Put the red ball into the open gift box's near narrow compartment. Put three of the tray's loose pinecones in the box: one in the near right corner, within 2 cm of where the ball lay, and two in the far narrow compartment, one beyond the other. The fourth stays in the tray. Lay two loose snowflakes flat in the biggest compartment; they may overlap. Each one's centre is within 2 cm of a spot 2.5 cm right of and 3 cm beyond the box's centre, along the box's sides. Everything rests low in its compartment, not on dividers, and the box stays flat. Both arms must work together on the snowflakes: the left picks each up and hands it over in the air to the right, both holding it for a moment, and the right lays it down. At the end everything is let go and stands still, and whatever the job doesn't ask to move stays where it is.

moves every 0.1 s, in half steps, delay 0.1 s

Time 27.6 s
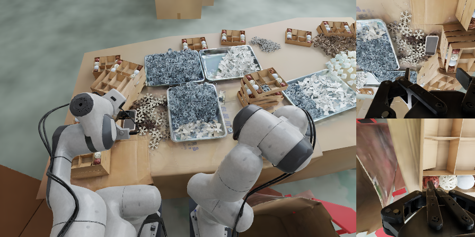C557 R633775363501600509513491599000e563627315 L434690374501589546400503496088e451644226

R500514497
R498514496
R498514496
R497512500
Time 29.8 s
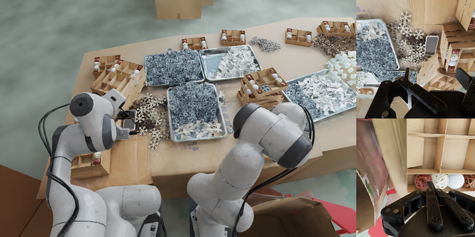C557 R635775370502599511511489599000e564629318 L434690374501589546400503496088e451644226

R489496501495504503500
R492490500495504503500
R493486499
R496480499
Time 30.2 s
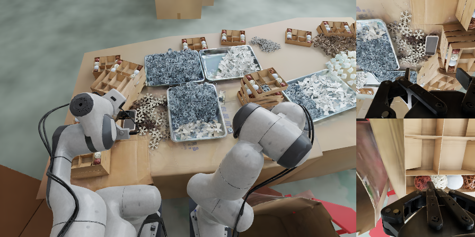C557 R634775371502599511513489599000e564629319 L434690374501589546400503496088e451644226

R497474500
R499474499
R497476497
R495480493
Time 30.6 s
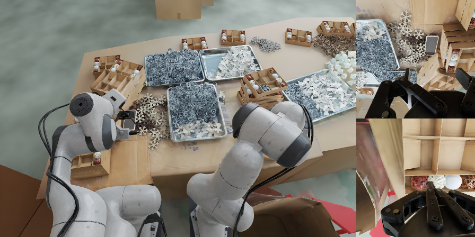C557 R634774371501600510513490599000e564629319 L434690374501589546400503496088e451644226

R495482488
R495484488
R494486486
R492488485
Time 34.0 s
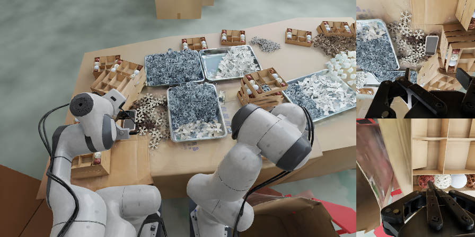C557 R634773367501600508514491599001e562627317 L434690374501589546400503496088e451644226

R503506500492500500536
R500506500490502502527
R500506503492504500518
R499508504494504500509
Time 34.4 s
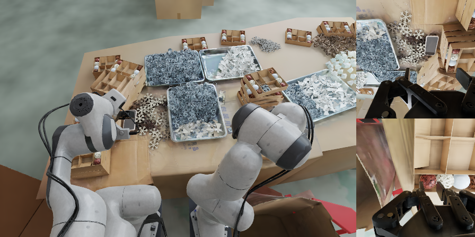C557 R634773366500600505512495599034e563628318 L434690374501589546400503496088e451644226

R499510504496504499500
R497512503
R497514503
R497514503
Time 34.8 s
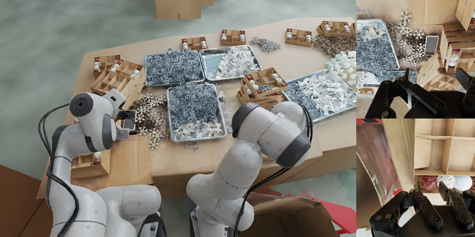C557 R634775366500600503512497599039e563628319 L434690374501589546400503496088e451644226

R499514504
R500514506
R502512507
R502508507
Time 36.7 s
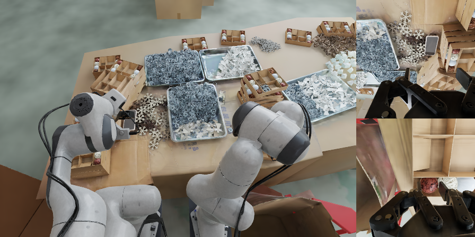C557 R634778367500600502514498599039e564630321 L434690374501589546400503496088e451644226

R497516497
R497520497
R497522497
R496526496
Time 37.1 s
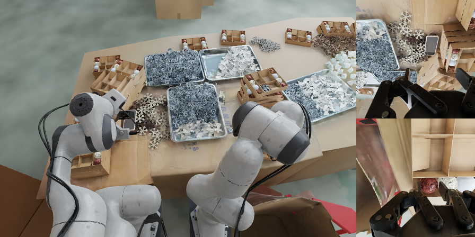C557 R634778367500600503515497599039e564630322 L434690374501589546400503496088e451644226

R496526496
R496526496
R496526496
R496524496
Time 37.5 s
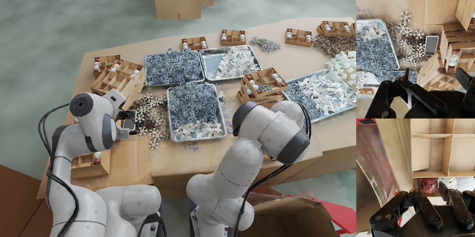C557 R634778367501600503516497599039e564630322 L434690374501589546400503496088e451644226

R496524496
R496524496
R496524496499496501461
R496524496499496501461
R494524497499496501464
R494524497499494501465
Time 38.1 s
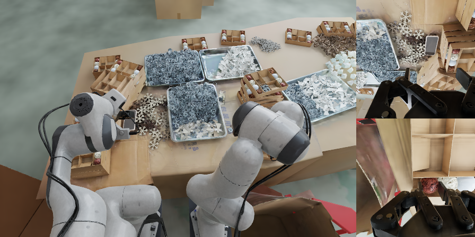C557 R634778367501600503516497599035e565630322 L434690374501589546400503496088e451644226

R494524497499494501465
R494524497499494501465
R494524497
R494524497
R494524497
R494524497
R494524497
R494524497
R494524497
R494524497
R494524497
R494524497
R494524497
R494524497
R494518497
R494512497
R494506497
R494500497
R494492497
R494486497
R491478498
R491470498
R491462498
R491456495
R491450492
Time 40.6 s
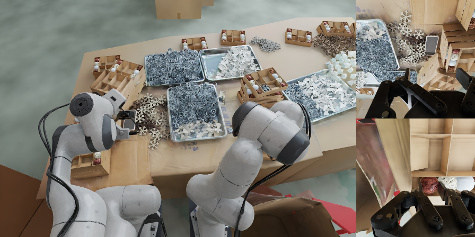C557 R634777368501600503515497599035e564630321 L434690374501589546400503496088e451644226

R491444489
R492430491
R492416491
R474418493
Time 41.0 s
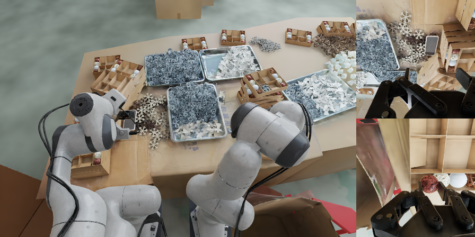C557 R635772368501600503514497599035e562628318 L434690374501589546400503496088e451644226

R457424497
R435446498
R416464495495500503490
R407478493495500503490
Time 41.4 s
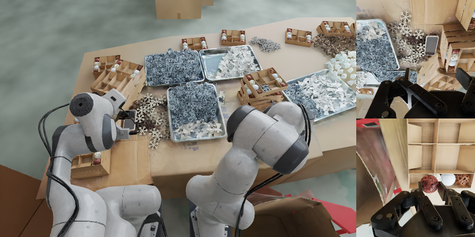C557 R630764370501600504514496599035e557624313 L434690374501589546400503496088e451644226

R405484493
R409484494
R416482495
R437480495
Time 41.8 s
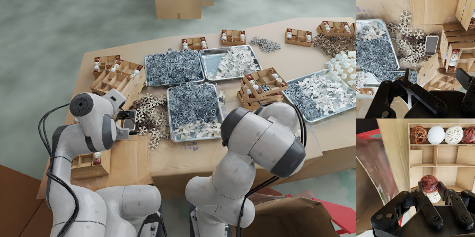C557 R618764371499600501515499599035e553622310 L434690374501589546400503496088e451644226

R449486494499498499490
R457490494
R461494495
R470500495
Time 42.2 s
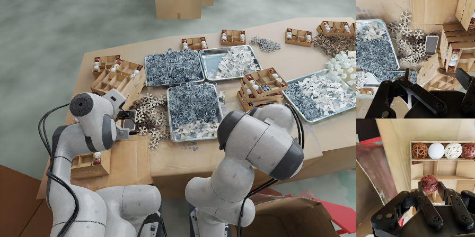C557 R610764372499600500515500599035e551621307 L434690374501589546400503496088e451644226

R478502494
R486504495
R491506495
R496508496
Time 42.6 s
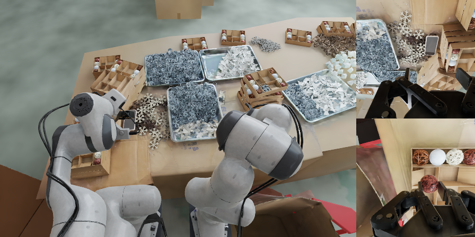C557 R607766372499600500515500599035e550621308 L434690374501589546400503496088e451644226

R497512497
R499510499
R497508500
hold
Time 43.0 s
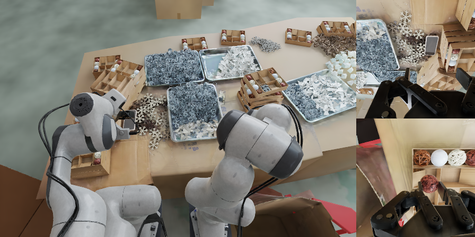C557 R607768371499600500515500599035e551621308 L434690374501589546400503496088e451644226

hold
hold
R499496501
R499496501
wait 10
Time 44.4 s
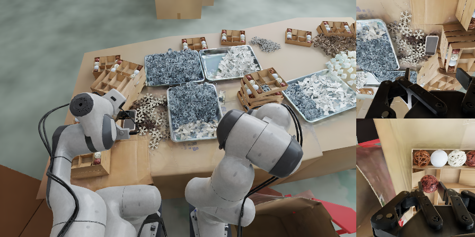C557 R606768372500600501514500599035e551621309 L434690374501589546400503496088e451644226

hold
hold
R498500496
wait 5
R501508501
R503514503
R503520503
R504526504
R504532504
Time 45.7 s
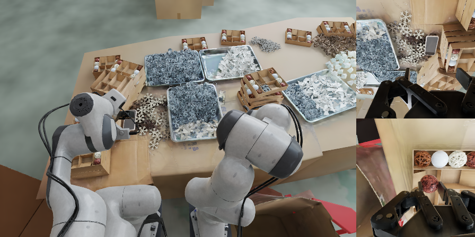C557 R606768371500600500514500599035e551621309 L434690374501589546400503496088e451644226

R504536504
R504538504
R505538507
R503532508
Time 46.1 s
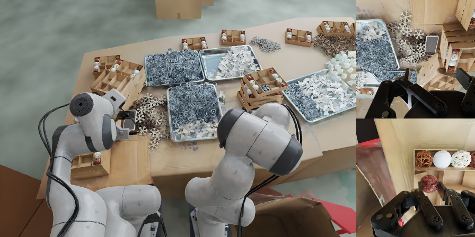C557 R606771370500600500514500599035e551622310 L434690374501589546400503496088e451644226

R505530507
R505530507
R505526507
R505522507
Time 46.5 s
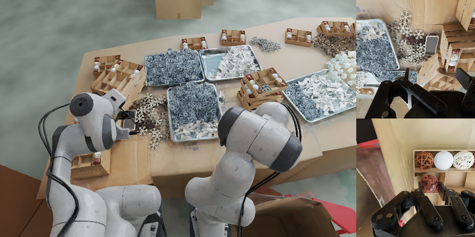C557 R606773370500600500515500599035e552623313 L434690374501589546400503496088e451644226

R505520507
R507516507
R506514505
R507510504
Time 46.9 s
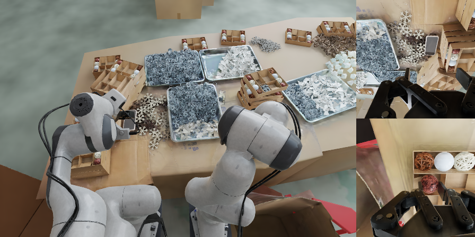C557 R606775371500600501515499599035e553623314 L434690374501589546400503496088e451644226

R507506504
R507504501
R506504500
hold
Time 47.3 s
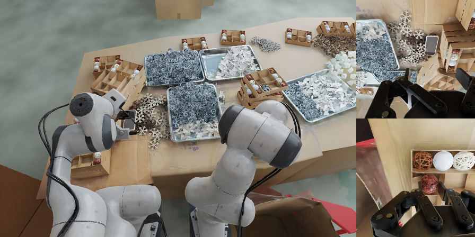C557 R606776372500600501514499599035e553624315 L434690374501589546400503496088e451644226

hold
hold
hold
hold
R498500496499500501514
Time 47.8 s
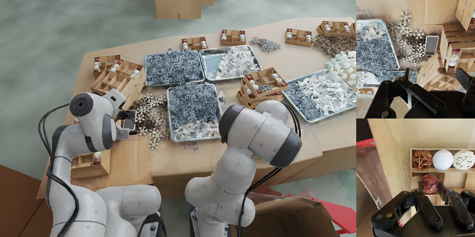C557 R607776372500600501514499599035e554624316 L434690374501589546400503496088e451644226

R498500496499500501505
R498500496499500501505
hold
R496498499
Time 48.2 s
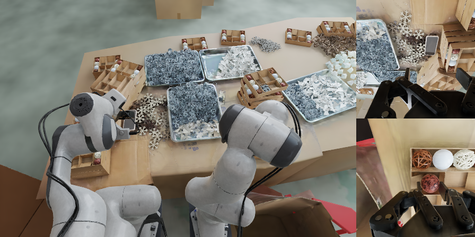C557 R607776371500600500514500599039e554624316 L434690374501589546400503496088e451644226

R496498499
R496498499
R496498499
R496498499
R496498499
R497498500
R496490499
R494484497
R496476496
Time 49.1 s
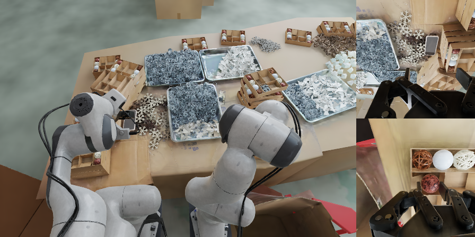C557 R607776371499600500514500599039e554624316 L434690374501589546400503496088e451644226

R496468496
R499448499
R501430501
R494410516
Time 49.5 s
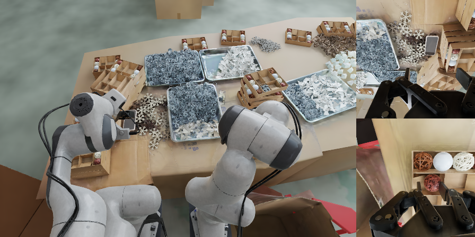C557 R606774371498600499513501599039e553623313 L434690374501589546400503496088e451644226

R484398534503502494500
R466418556503504494500
R452444572503504494500
R446472575503504494500
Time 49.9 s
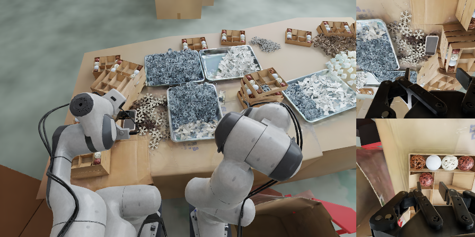C557 R603763375497600500512501599039e549620306 L434690374501589546400503496088e451644226

R444488578500502494500
R447496581
R452498581
R457500585500500494510
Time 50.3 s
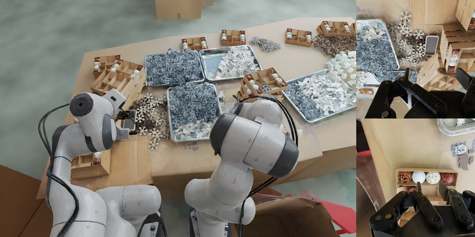C557 R593760385498600500511500599039e547620307 L434690374501589546400503496088e451644226

R457500590501496496510
R458500589500496497508
R460500593500492497500
R459500597500488497500
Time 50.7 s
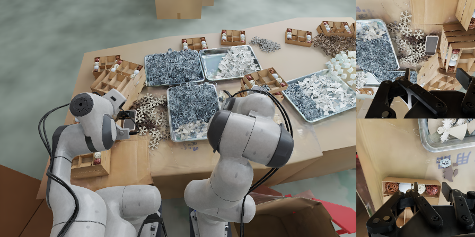C557 R586760396499600500506500600050e546621313 L434690374501589546400503496088e451644226

R460500596500488497500
R460500599500482497500
R460498601501478499500
R463498598501476499500
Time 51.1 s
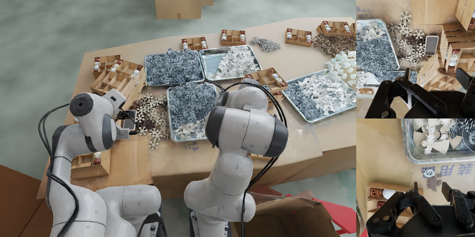C557 R579760408499600500497500600050e545624319 L434690374501589546400503496088e451644226

R465498600501472499500
R465498600501470499500
R466498598501470499500
R466498601501470499500
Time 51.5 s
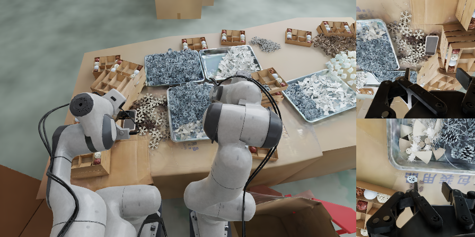C557 R572759420499600500483500598050e544627326 L434690374501589546400503496088e451644226

R463498604501468499500
R466498601501470496500
R466500601501470496500
R470500594501472496500
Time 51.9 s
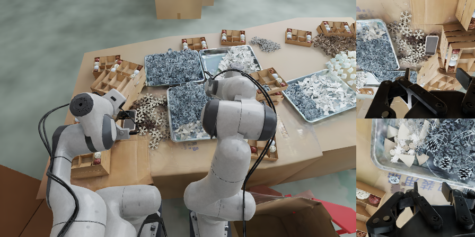C557 R565758432498600500468500595050e544631332 L434690374501589546400503496088e451644226

R477500586501474496500
R484502575501478496500
R491502564500482494500
R493504556501484493500
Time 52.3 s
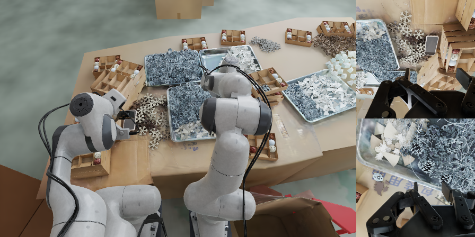C557 R560758442497600500456499590050e544635338 L434690374501589546400503496088e451644226

R496504550501486493500
R497504543503488494500
R498504538503490494500
R502508531503494494500
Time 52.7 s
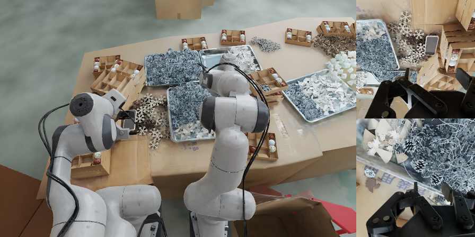C557 R558758447497600499451499587050e544638342 L434690374501589546400503496088e451644226

R503512527501496493500
R503516524501496493500
R503514521501496493500
R504508520503496494500
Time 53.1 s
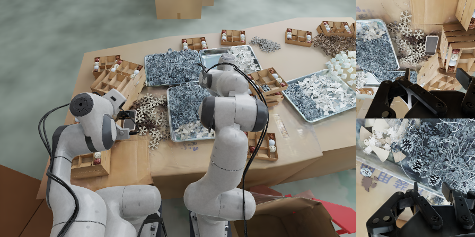C557 R558760448497600499449499586050e544639343 L434690374501589546400503496088e451644226

R505504518503498494500
R507500519503498494500
R507498519503498494500
R507498517503498494500
